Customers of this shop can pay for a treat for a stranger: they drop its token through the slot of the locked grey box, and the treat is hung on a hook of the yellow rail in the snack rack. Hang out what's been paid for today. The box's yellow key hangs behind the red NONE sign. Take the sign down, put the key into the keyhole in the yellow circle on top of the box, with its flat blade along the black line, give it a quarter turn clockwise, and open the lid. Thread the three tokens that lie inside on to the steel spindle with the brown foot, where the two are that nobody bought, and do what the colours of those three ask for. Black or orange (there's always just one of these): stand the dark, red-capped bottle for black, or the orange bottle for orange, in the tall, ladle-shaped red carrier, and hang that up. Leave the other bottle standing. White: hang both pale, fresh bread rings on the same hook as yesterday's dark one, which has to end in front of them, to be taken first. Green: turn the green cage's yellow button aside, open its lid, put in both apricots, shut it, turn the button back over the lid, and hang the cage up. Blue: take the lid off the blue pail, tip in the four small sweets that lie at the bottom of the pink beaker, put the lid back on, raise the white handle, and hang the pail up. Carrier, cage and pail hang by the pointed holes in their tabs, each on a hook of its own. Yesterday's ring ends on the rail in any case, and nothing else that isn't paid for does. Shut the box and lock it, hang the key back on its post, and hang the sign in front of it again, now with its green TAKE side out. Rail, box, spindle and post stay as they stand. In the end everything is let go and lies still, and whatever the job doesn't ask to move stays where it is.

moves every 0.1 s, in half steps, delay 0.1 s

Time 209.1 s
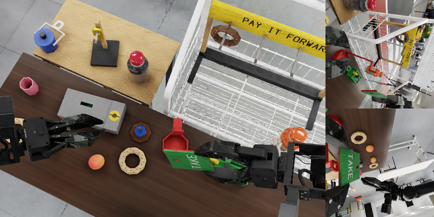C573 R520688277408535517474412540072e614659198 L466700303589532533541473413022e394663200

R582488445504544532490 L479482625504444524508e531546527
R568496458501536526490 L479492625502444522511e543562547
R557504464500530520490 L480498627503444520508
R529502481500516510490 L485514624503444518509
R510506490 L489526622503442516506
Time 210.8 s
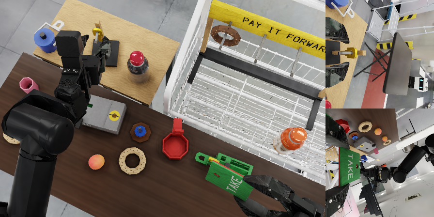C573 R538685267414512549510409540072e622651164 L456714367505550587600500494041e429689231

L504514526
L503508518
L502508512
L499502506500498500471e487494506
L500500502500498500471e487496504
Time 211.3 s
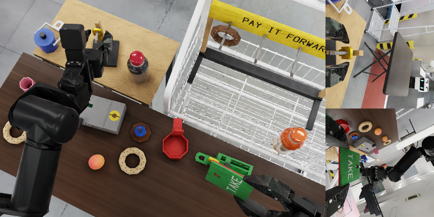C573 R538685267414512549510409540072e622651164 L456716372505550587600500495036e429688235

L502502500500500500477
L500506498500502500487
L500506498500502500487
L500506498498500500487
L500506498
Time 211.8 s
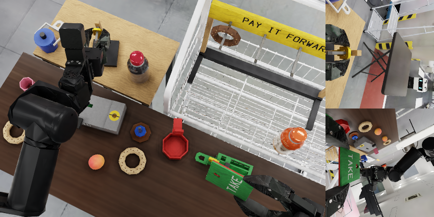C573 R538685267414512549510409540072e622651164 L456715372505549587600500495026e428687236

L500504498
L500504498
L500504498
L500504498
L500504498
L500504498
L500504498
L501498494
L500494490
L500494480494500501490
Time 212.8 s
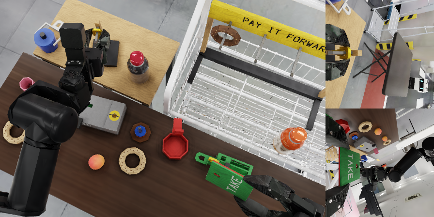C573 R538685267414512549510409540072e622651164 L456715371505550586600500495025e428687236

L499494474492500499490
L499494474492500499490
L499494474492500499490
L500490478490500500490e494496509
L499488484488500500490e497494517
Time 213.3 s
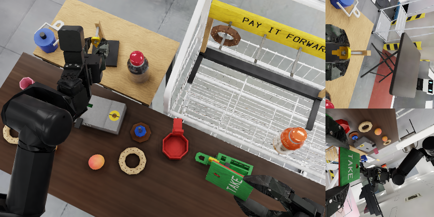C573 R538685267414512549510409540072e622651164 L456715364504559581600500495025e428688235

L500484486494502499490
L500480486498500498490
L499484474
L498478468
L501470445508502499490e474502442
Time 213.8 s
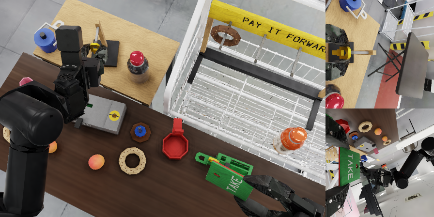C573 R538685267414512549510409540072e622651164 L456713358504563578600500495025e428688234

L503468422512504498490e460498412
L518492407512506500490
L534510405512508500490
L548522392508514499490
L549520386508518499490
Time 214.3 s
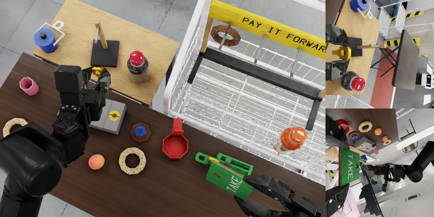C573 R538685267414512549510409540072e622651164 L462711335510554584599499488025e419684210

L538528404506518499490e439442407
L527542422504516499490e444444437
L514550453504514501490
L511560470500514500490
L504532489500508500490
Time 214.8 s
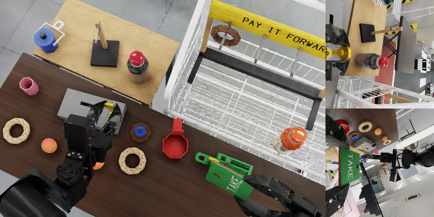C573 R538685267414512549510409540072e622651164 L468720320521550584597499476025e410675192

L502506498
L505490503
L505490503
L503490506
L503494504
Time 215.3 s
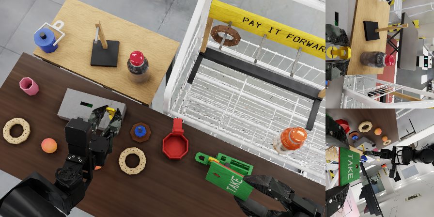C573 R538685267414512549510409540072e622651164 L468723318523551583597499474025e409674192

L502496502
L502496502
hold
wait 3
L498506502
L498512502502502500490
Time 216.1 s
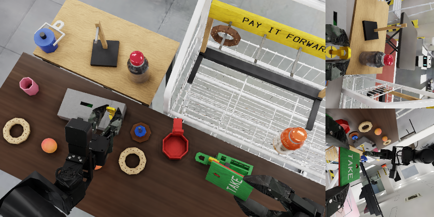C573 R538685267414512549510409540072e622651164 L468723319523550584597499474026e409674192

L498512502
L498516498
L500516498
L500514498
L500512500
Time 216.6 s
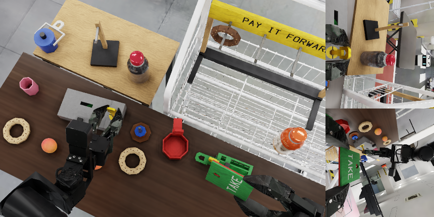C573 R538685267414512549510409540072e622651164 L468725319524549584596500473026e409674192

L498514500
L500514498e493498505
L500514498e493498507
L500516498
L498514498
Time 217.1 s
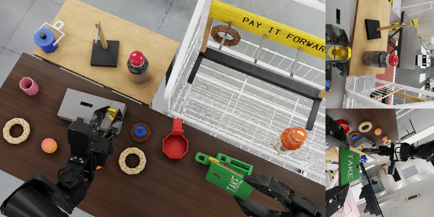C573 R538685267414512549510409540072e622651164 L468729319524549584596500473026e408674193

L500514500
L500516500
L500514500
L500508498
L500502500
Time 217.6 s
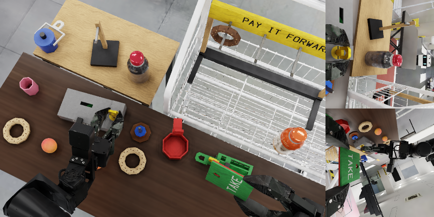C573 R538685267414512549510409540072e622651164 L468731319524549584596500473026e407673194

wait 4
L500502498500516498490
L502502498500534498490
L499502496498540502490
L499502496498538502490
L499502496500538500490
